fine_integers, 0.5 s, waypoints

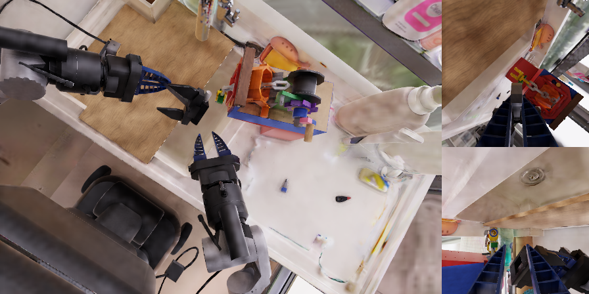R 351 -77 100, 59 59 -55, -71 71 -1, 31. L 394 84 127, 56 -69 -46, 66 4 75, 12. Camera 249 -71 743, 15 -8 -98, 56 -81 15
35118,-7651,10045,-8439,20184,4426,3103,39373,8384,12702,16570,11973,673,1201

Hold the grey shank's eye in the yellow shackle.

34751,-16479,8221,-13787,17695,-175,3022,38989,3082,14584,16630,5730,1919,0
